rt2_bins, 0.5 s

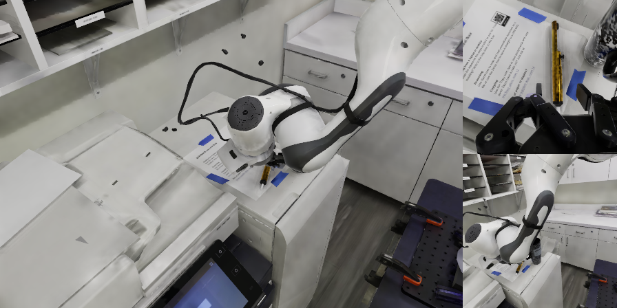R 576 85 65, 16 -50 -85, -94 -34 3, 55. Camera 220 717 744, 44 -60 -66, -82 -58 -2

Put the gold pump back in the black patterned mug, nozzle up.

0 125 125 122 125 126 128 95
